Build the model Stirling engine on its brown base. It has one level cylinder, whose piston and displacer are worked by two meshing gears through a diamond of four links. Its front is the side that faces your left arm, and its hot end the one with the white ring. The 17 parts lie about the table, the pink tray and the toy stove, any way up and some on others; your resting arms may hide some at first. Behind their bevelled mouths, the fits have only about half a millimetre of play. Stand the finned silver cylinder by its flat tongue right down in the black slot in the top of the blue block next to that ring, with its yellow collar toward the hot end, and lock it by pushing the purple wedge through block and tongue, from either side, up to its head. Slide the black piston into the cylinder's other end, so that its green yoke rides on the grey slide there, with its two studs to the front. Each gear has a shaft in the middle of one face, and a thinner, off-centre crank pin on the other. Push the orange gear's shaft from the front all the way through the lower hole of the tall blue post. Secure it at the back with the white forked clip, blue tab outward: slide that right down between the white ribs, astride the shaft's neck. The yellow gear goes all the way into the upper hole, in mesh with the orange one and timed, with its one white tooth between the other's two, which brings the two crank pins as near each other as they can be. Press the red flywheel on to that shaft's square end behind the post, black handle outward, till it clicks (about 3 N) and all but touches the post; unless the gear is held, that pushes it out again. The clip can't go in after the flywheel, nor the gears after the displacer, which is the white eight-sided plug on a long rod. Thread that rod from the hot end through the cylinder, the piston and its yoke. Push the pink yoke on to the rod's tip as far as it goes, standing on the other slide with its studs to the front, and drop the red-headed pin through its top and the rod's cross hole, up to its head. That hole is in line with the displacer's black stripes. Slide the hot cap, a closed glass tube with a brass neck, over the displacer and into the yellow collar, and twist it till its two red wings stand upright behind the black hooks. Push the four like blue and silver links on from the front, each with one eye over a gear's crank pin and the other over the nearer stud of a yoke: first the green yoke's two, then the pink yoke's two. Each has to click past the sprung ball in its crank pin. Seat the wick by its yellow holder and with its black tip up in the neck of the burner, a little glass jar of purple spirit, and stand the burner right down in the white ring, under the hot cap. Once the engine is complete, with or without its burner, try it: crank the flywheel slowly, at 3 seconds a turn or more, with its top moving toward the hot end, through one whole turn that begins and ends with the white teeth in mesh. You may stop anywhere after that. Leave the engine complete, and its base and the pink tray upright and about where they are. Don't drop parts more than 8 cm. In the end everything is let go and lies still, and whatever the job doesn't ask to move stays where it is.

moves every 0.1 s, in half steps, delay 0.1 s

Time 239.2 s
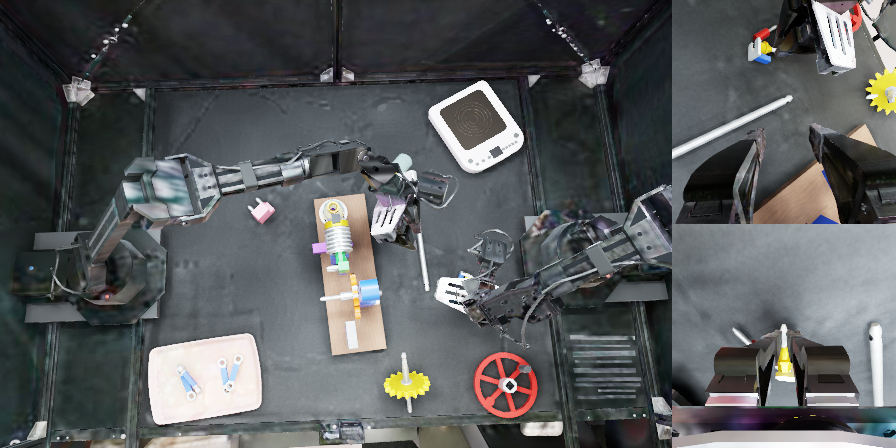C576 R571763277507598521403502523003 L540734300554567449472457414032

R473416486500492504498 L467446546479472513500
R458414491504486504498 L470454536481478511500
R450416493506484504498 L472458530483480511500
R442422500510480503498 L470460526483482511500
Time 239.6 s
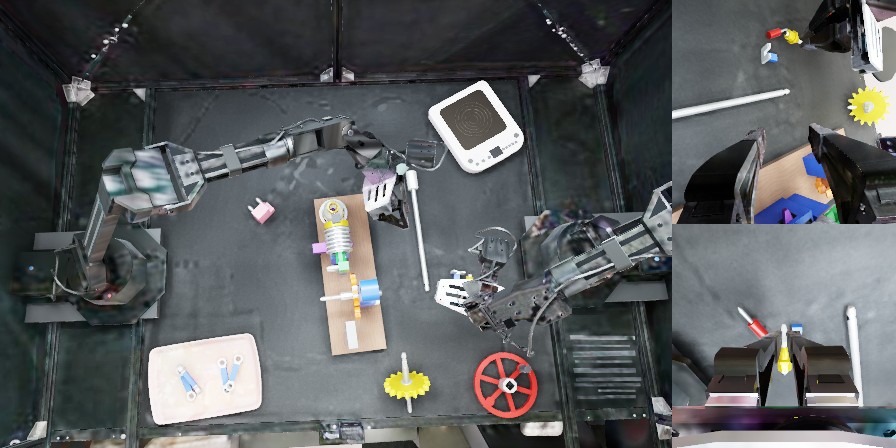C576 R568751276506597524402502519003 L535727308556565449490444418031

R433426508512476501498 L470460530483480511500
R429430513514474501498 L470462528483480511500
R427434519514476499498 L470462528483480511500
R424436521516476499498 L468460526481480511500
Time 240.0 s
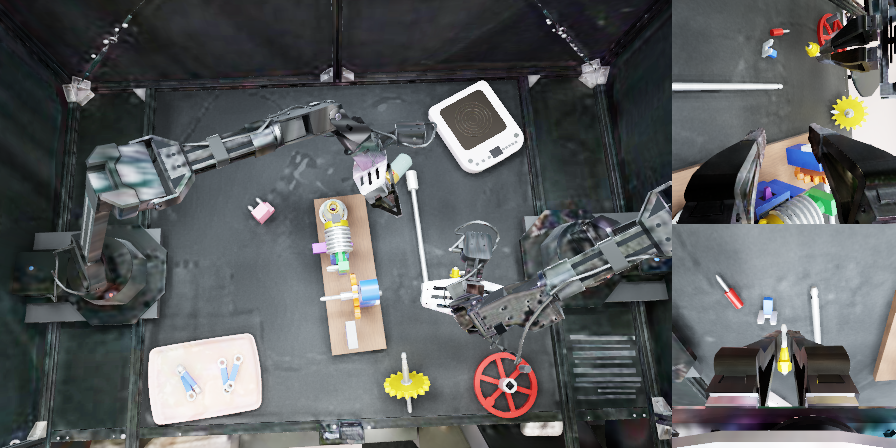C576 R559740278505595532400503505003 L531722312557564449504435424031

R428440521516478497498 L468462528483482511500
R428442523518478497498 L466464528483482511500
R426442527518478495498 L466464526483480511500
R430444527518480497498 L468466524483480511500
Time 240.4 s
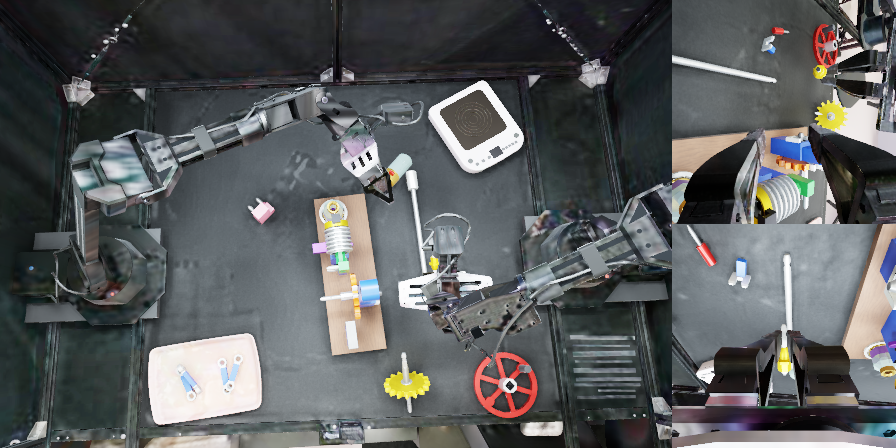C576 R548732283504590543401509492003 L526717316558563448518428433031

R430444531518480495498 L468466522483482511500
R430444533520480493498 L464466522481480511500
R434446532518482495498 L467468520483482511500
R434446536520484493498 L464466522483482511500
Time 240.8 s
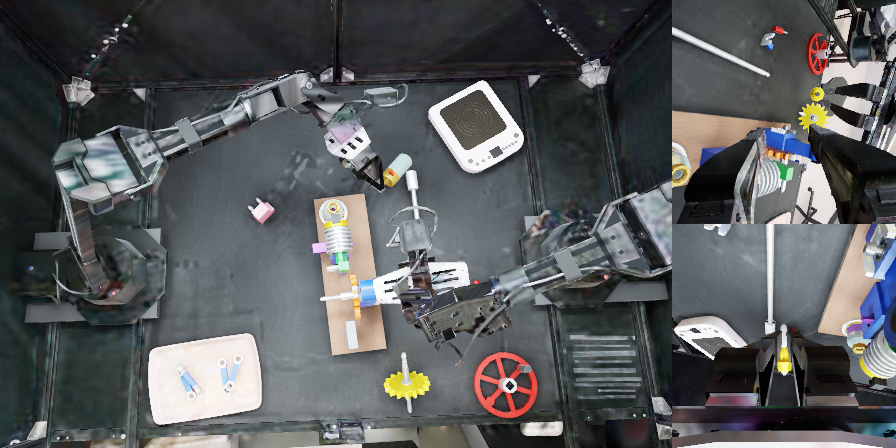C576 R538725290505584554403517482003 L521712320559562448531423444031

R431442538521484491498 L465466520481480511500
R439446536519486491498 L467470518483482511500
R441446540521488489498 L465472518481482511500
R439444544523488487498 L461472517479480513500
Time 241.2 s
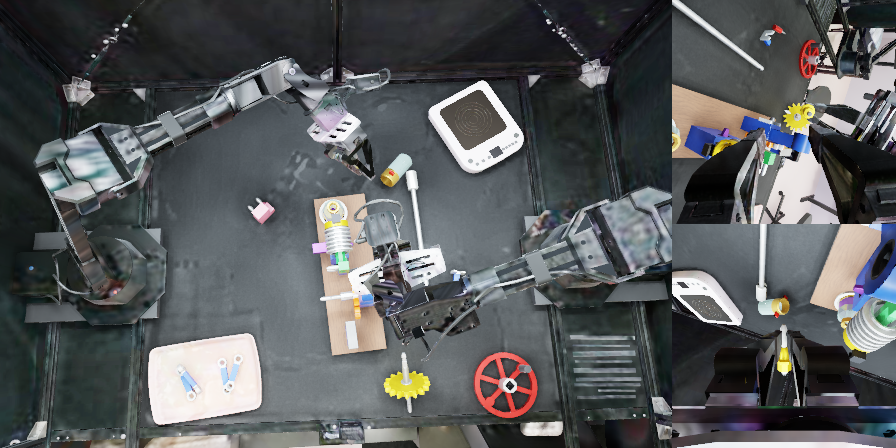C576 R529719297507576565407529476003 L515707323561560449543420457031

R447448537519490491498 L467474516483482511500
R449448543519492489498 L465472514481482511500
R445444546523492485498 L461472513479480515500
R455450537519494489498 L469476512483484511500
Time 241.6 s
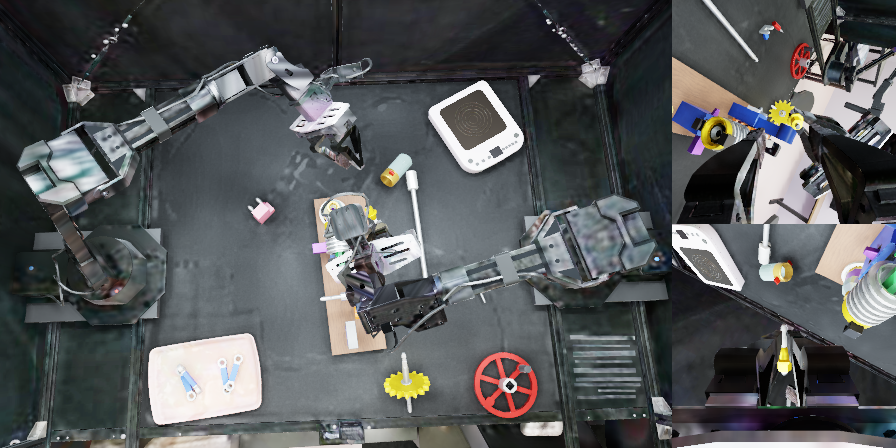C576 R520714304511566575414544475003 L510703325562559448553420473031

R461452540517498487498 L467478512483484511500
R463452540517498487498 L467478508481482511500
R465454538517498489498 L469480508483482511500
R472458534515500491498 L471484508485484511500
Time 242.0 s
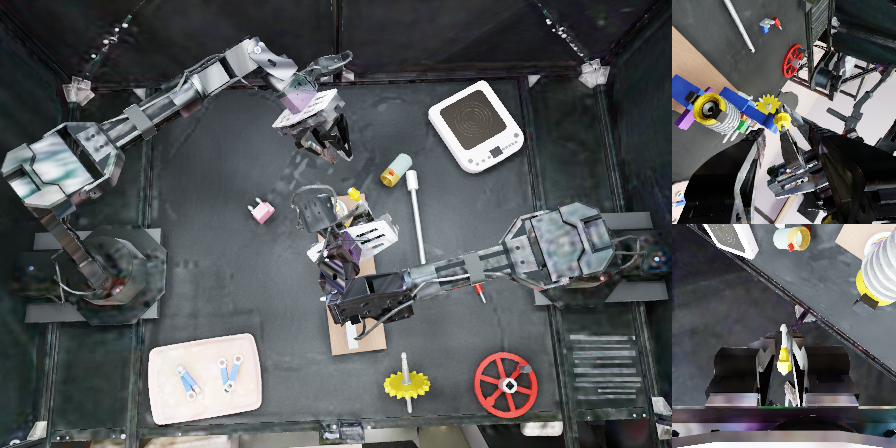C576 R514710311518555582421558479003 L505698327563558449561422488031

R476460528513500491498 L476488506485486509500
R482462525511502493498 L478490505488490507500
R483464519508502497498 L482492505488492507500
R485466515506502498498 L484494503489492507500
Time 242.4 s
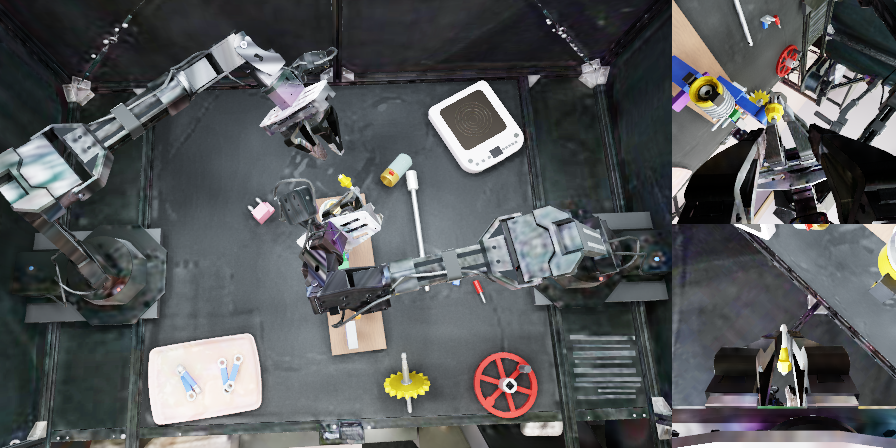C576 R511708317524546585428568484003 L501696327564557449566425498031

R489466511506500500498 L486496505492492505500
R491468507504500504498 L486494499489488507500
R494470504501500508498 L484496495483486511500
R496472500501498510498 L484498495481484511500
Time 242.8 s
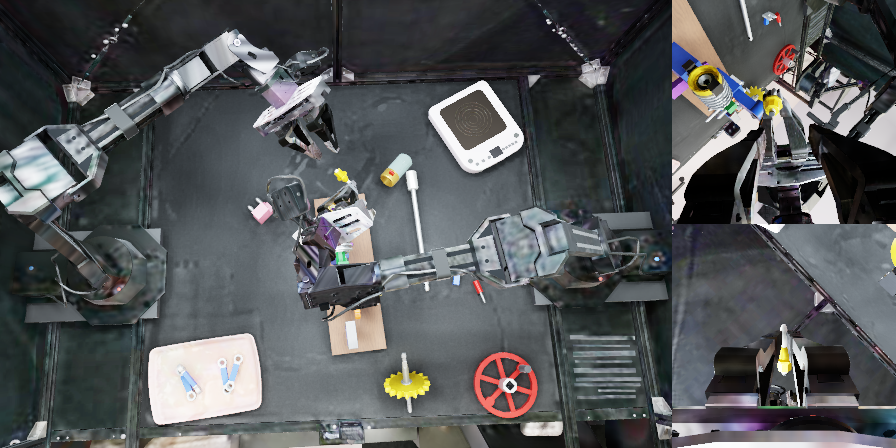C576 R510707319527543586431571486003 L499695327565557449569428507031

R496472498499498510498 L490500497488490507500
R496472500499498508498 L494502502494494504500
R498472500499500508498 L496502502
R498472498499500508498 L496502502
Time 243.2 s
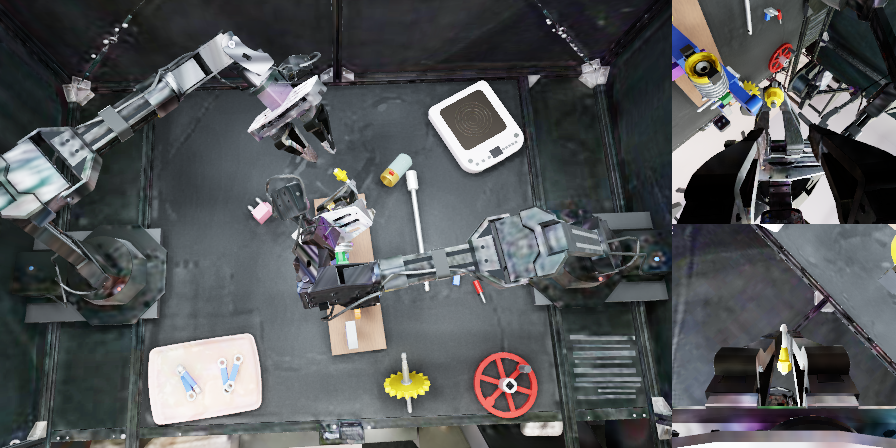C576 R509707319527543586431571486003 L498694326565556449571431515031

R500478500500500506498 L498502504
R500484498 L498502504
R500490496
R500494498
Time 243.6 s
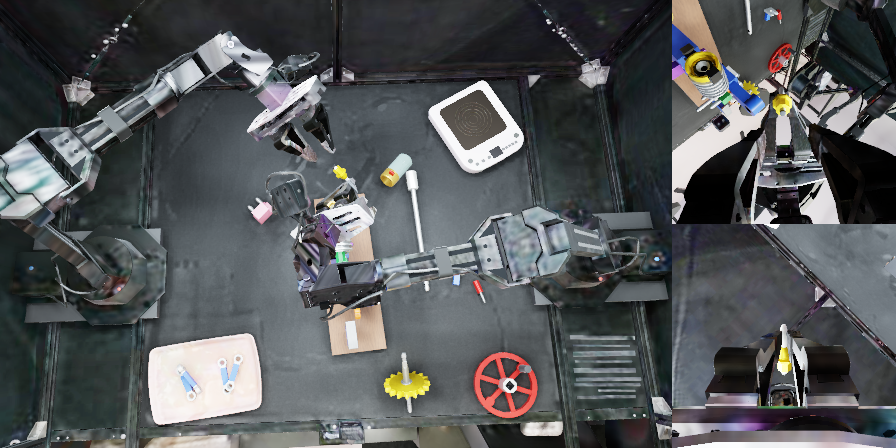C576 R509704319526544586429569486003 L498694327566556449571431515031

hold
hold
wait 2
L511510491502498500500
L519516481
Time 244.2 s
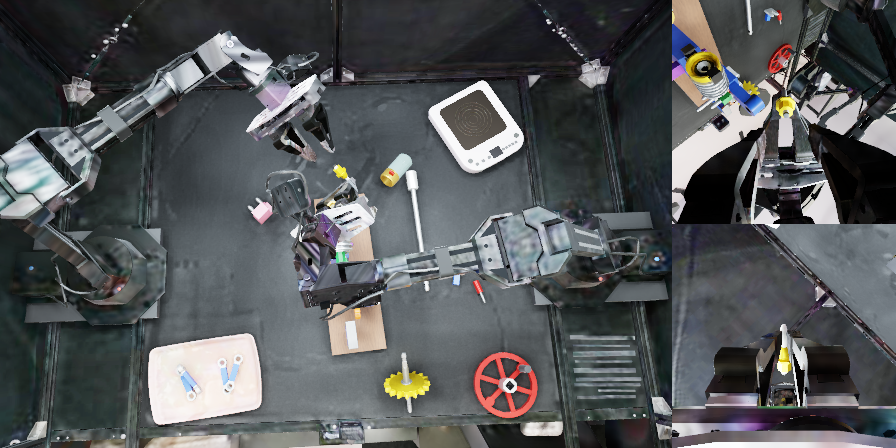C576 R509704319525544586429569486003 L498695327566556449571431516031

L517512479
L518510475502502498500
L518512475
L518510477
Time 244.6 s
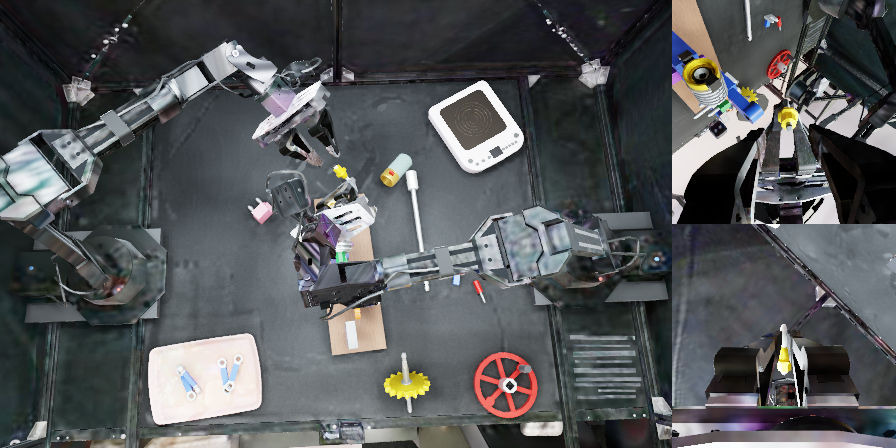C576 R509703319525544586429569486003 L500697326567556451570431518031

L517510479
L515508481
L515512483
L517514481
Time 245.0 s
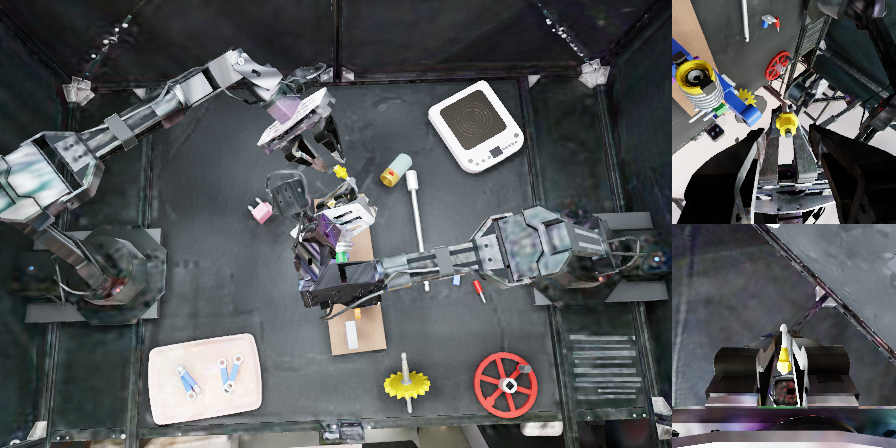C576 R509703319525544586429569486003 L502698324568556452570431518031

L515516483
L513516487
L509514491
L507512490
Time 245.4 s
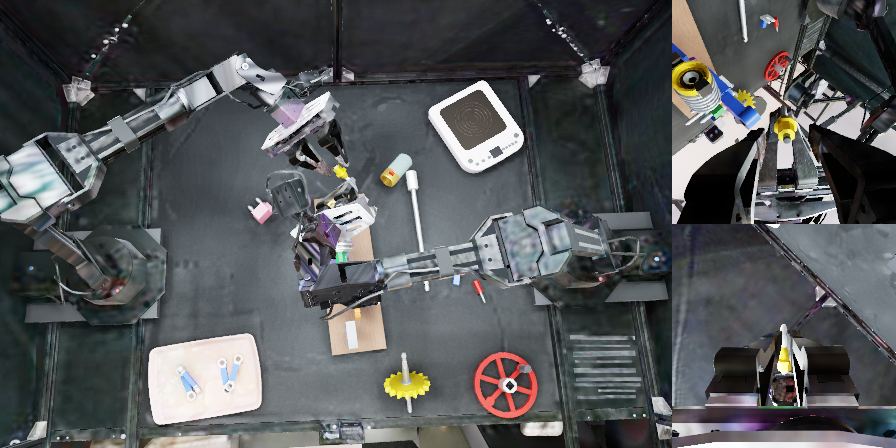C576 R509703319525544586429569486003 L504699322568556452570430518031

L505512492
L505510490
L505508492
L502504494
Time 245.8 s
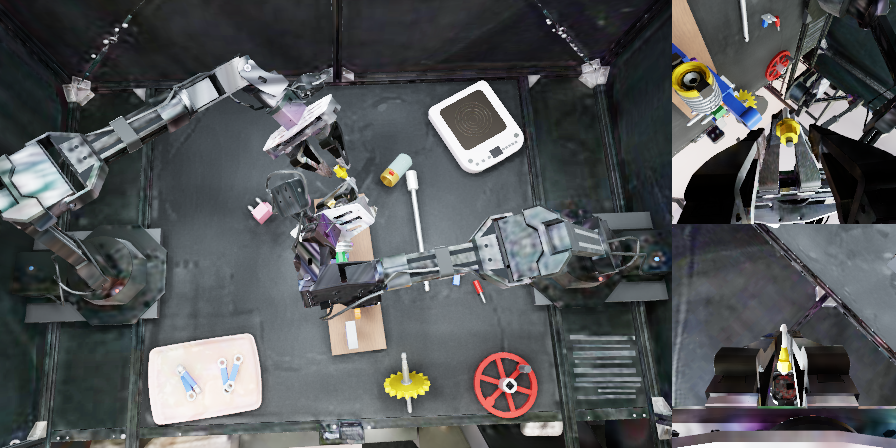C576 R509703319525544586429569486003 L504700322567556451570430517031

hold
hold
hold
hold
L500500502500500500469
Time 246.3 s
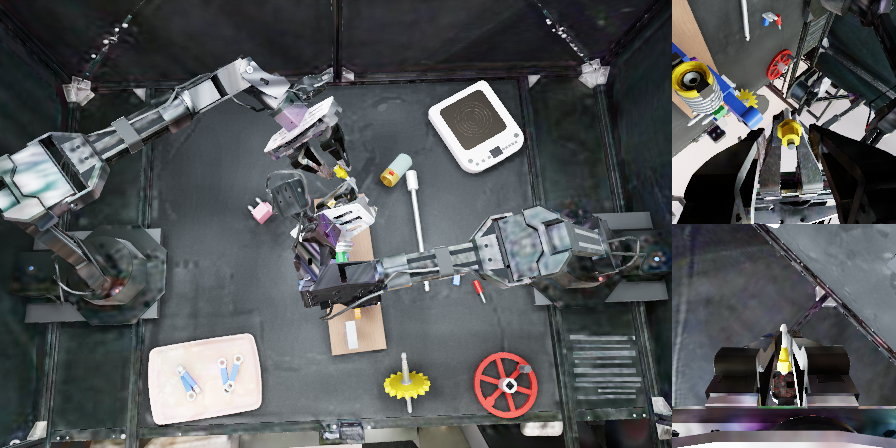C576 R509703319525544586429569486003 L505700321567556451570430516031

L500500502500500500468
L500500500500500500482
L500500500500500500488
L498500502500500500488
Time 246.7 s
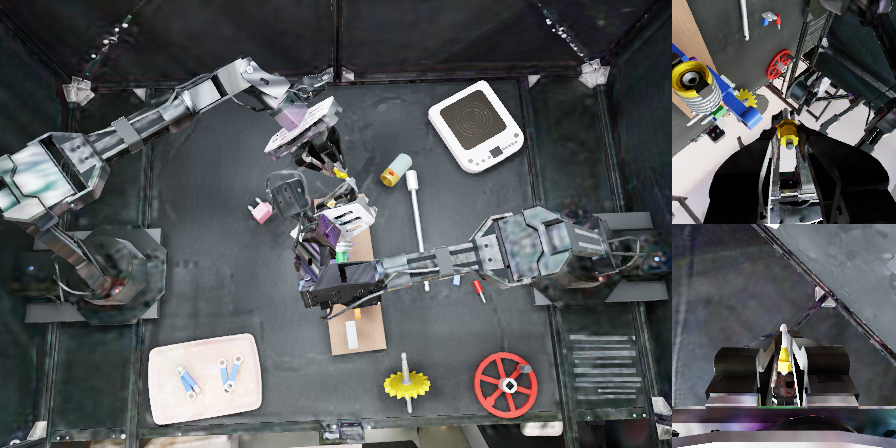C576 R509704319525544586429569486003 L505700321567556451570430516012

L500500502500500500488
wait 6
R500502500502500500522
R500500500500500502522
R500502502500500500515
hold
hold
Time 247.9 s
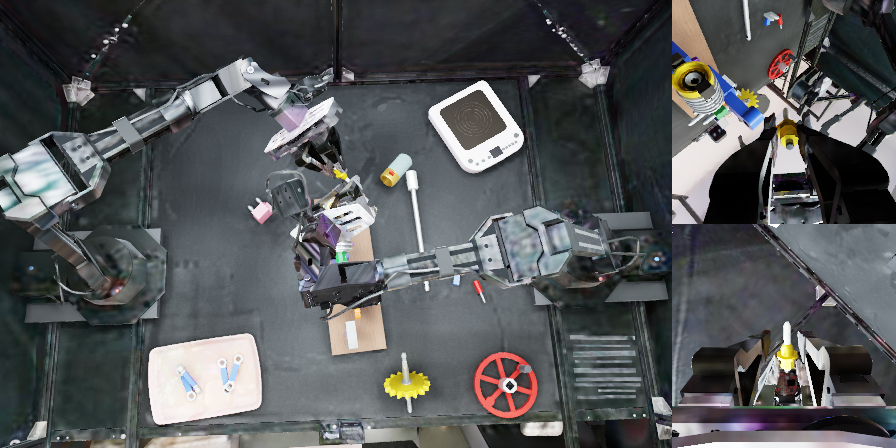C576 R509703319525543586429569486023 L505701321566556451570431516012

L500496498
hold
R497494484
R492488471
R488486463
R490496471
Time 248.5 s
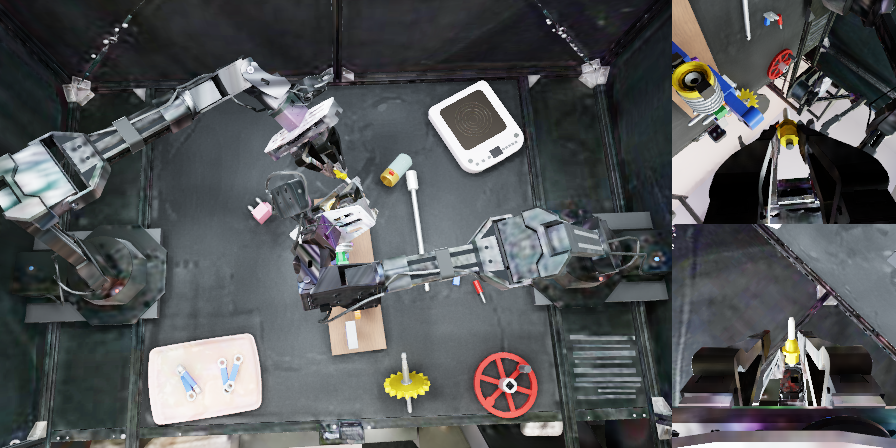C576 R509701317525544586428568487023 L505701321567556451570431516012

R491500479
R489498481
R489500481
R491498481
